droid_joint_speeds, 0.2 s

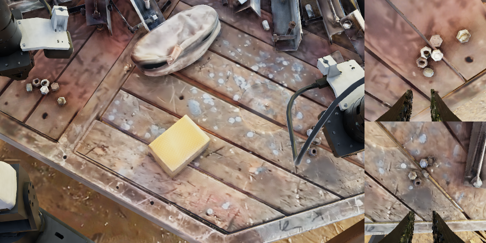R joints 18 106 81 -57 0 -32, 356 -114 94, 13 4 -99, 76 -65 8, 22. L joints 38 90 54 -52 0 80, 201 389 55, 1 1 -100, -68 -73 -2, 21. Camera 1 3 696, 38 16 -91, 51 -86 7

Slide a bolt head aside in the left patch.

[0.03, 0.31, 0.20, -0.08, 0.05, -0.14, 0.77, 0.01, -0.02, -0.01, 0.01, 0.01, -0.02, 0.78]
